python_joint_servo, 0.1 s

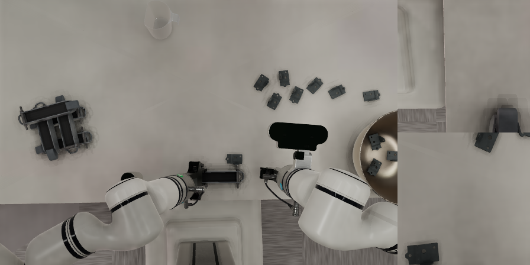R joints 31 105 -130 -104 -142 -100 249, 218 -164 61, 0 -5 -100, -8 -100 5, 14. L joints -27 -115 136 92 141 73 29, 201 10 23, 0 -32 -95, 100 0 0, 30. Camera 295 20 720, 3 0 -100, -2 -100 0
right.servo_j([0.534, 1.830, -2.273, -1.821, -2.478, -1.740, 4.341])
right.gripper.move(0.014)
left.servo_j([-0.464, -2.009, 2.365, 1.612, 2.468, 1.273, 0.506])
left.gripper.move(0.030)

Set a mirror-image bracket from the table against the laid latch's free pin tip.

right.servo_j([0.552, 1.993, -2.391, -1.878, -2.576, -1.819, 4.451])
right.gripper.move(0.000)
left.servo_j([-0.466, -2.010, 2.368, 1.602, 2.472, 1.273, 0.506])
left.gripper.move(0.000)
